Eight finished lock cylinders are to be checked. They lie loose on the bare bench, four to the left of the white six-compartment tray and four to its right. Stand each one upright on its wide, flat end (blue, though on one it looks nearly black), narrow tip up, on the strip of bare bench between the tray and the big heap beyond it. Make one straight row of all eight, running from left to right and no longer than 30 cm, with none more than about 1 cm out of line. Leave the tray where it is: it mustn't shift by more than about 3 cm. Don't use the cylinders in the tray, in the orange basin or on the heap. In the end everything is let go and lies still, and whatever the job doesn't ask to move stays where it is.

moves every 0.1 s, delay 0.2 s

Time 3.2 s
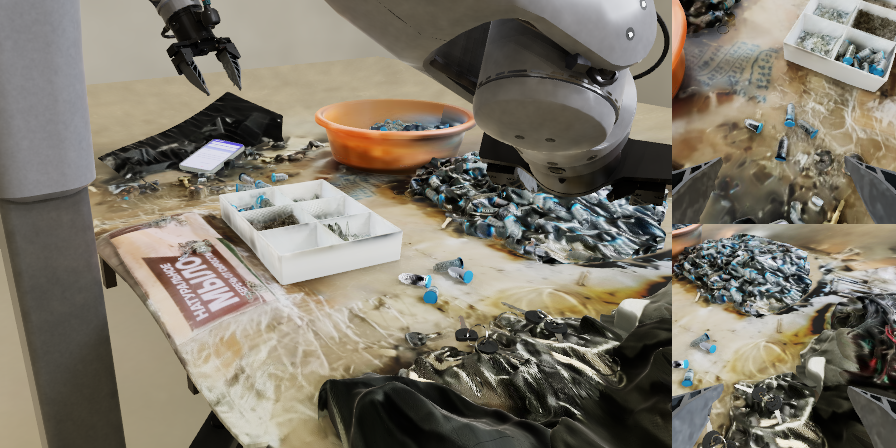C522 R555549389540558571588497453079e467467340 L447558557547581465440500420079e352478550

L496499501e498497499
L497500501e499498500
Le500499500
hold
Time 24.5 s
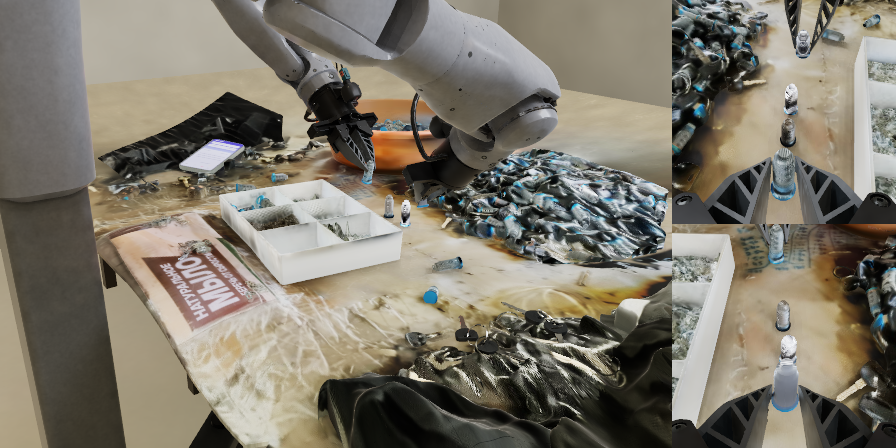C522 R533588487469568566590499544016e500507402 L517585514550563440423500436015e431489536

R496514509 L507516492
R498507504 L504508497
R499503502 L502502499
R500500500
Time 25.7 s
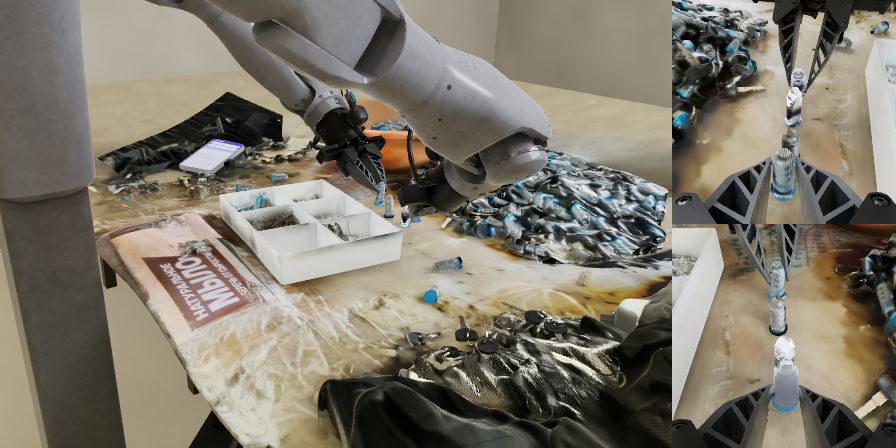C522 R531593491468566568591500542016e497511410 L520591511553559439424500435015e433500530

R499505500500500500508 L501503500500501500508
R499510500 L501507500
R498512500 L500509499
R498511501 L499508498
R498508501 L500505499
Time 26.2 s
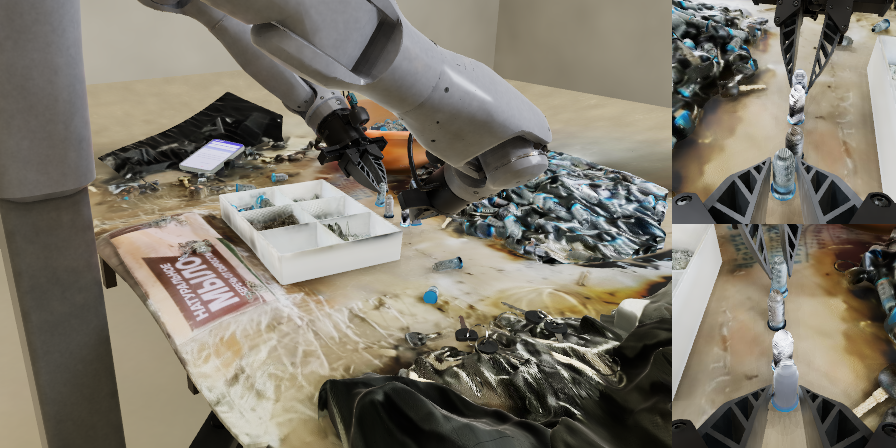C522 R532596491468566568591500542016e496512413 L520593511552559438423500436015e433503528

R498506501 L500503499
R499506498 L499502499
R499505496e496502509 L499502499
R499505495 L499502499
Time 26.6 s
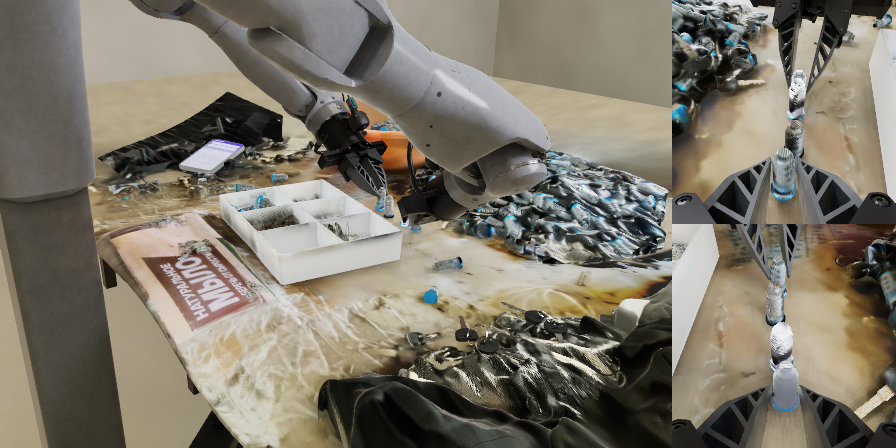C522 R532597492468565569590499543017e495513417 L521593511552559438423501436015e433505527

R500505494e498502505
R500504494e498501505
R500504494
R500504495499500501514e499501503 L500500500500500500514
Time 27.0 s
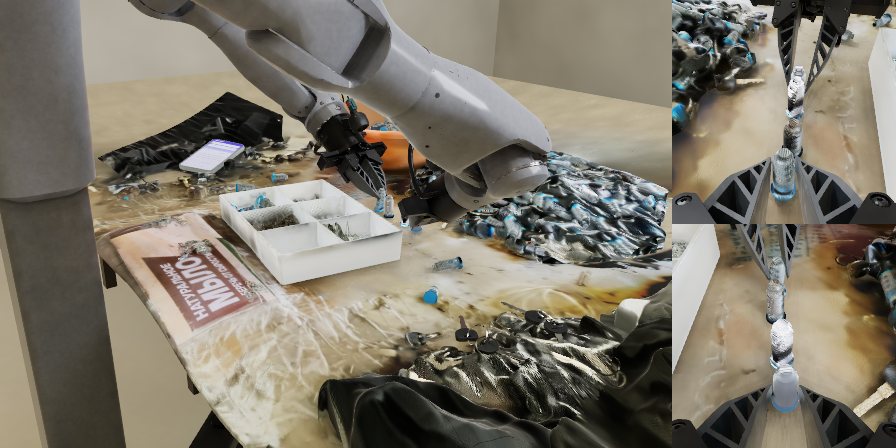C522 R532597491468565569590499543017e495514418 L520594511552559438423500436015e433505527

R500504495499500501511e499501504 L500500500500500500513
R500501501500501500506e500500499 L500500500500500500509
R499499502e501500495
R500501496
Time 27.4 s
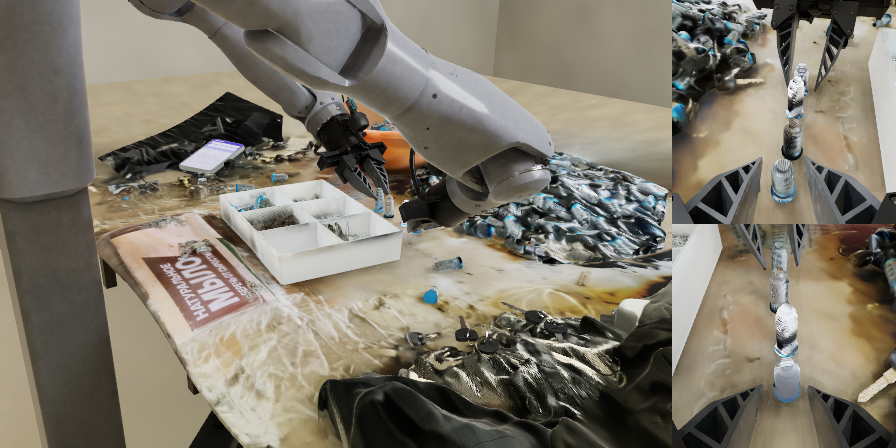C522 R532598490468566568590500543028e494514419 L520594511552559438423500436028e433505527

R501501498e499500504
Re499500505
hold
R500499502
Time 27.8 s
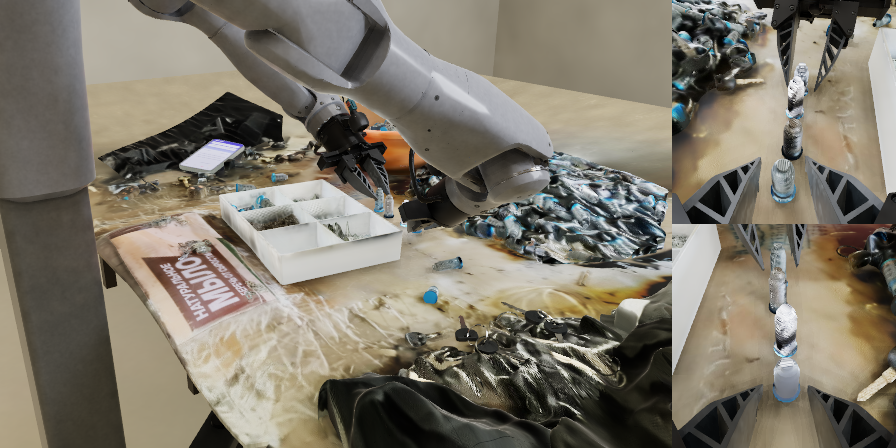C522 R532599489468566568591500542028e495514417 L520594511552559438423500436028e433505527

hold
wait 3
R500497498 L498495502
R501495497 L496491504
R504489489499499500500e508493479 L490482514501499501500
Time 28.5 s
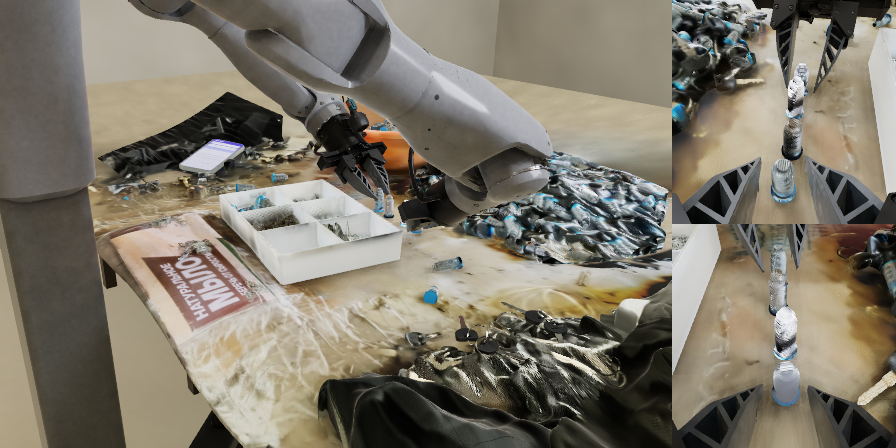C522 R531597490468565569591500542028e496513415 L520593511552558438424500436028e432501530

R506483485498499499500 L485476520502498502500
R508478479492491494500 L483476522505495505500
R508478473484482490500 L484481520507493507500
R509479478482478487500 L480484517510491510500
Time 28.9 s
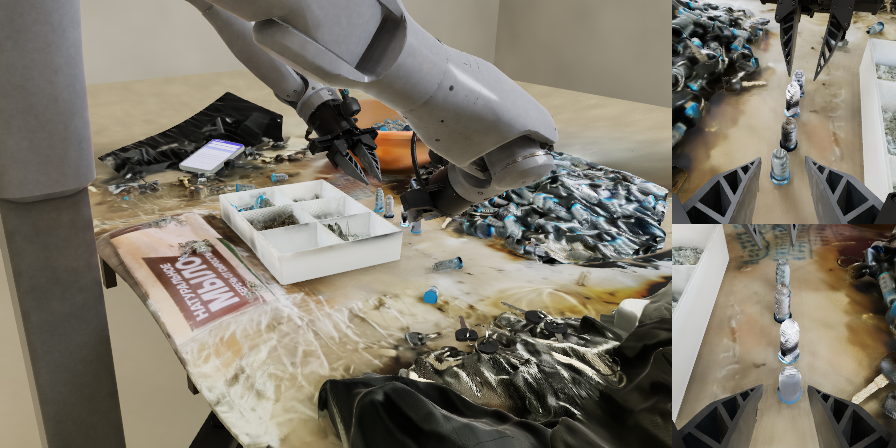C522 R532593485466570562588501548028e499508409 L515587517553562442427500432028e430490537

R508482482482477484500 L478486519512488512500
R506487483482476482500 L474485518514485516500
R505488484483475481500 L470487519515481520500
R505491485486477480500 L467488516515480523500e495463499
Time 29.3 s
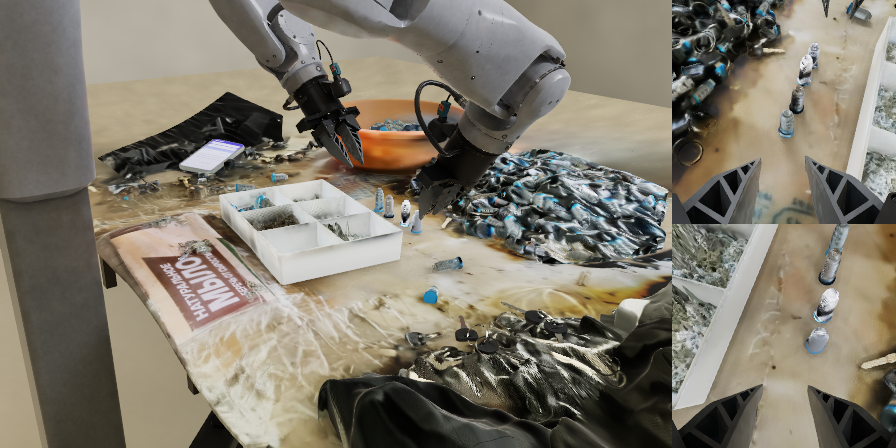C522 R535587475470592524564500577028e504497408 L505582525546583468444499417028e426470543

R504492486488478480500 L466491515514480525500e500474495
R503494485490479481500 L466492512511479527500
R503495486492480481500 L465494511509479528500
R502496486493481481500 L463497511507479529500
